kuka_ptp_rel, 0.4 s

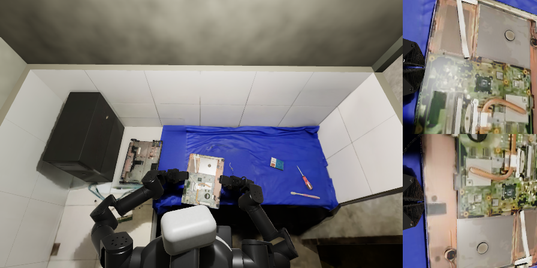R joints -2 -36 22 -113 29 34 63, 412 -182 44, 28 39 -88, 96 -20 22, 0. L joints -34 41 -61 -106 -6 43 -43, 449 73 44, 26 -43 -87, -96 -3 -27, 0. Camera 80 -48 1343, 47 1 -88, 2 -100 0

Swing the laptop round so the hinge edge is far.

R: PTP_REL {A1 -7.74, A2 -0.45, A3 3.32, A4 8.81, A5 -1.21, A6 -9.47, A7 3.11}
L: PTP_REL {A1 5.98, A2 0.44, A3 3.44, A4 -7.59, A5 1.52, A6 9.57, A7 6.34}
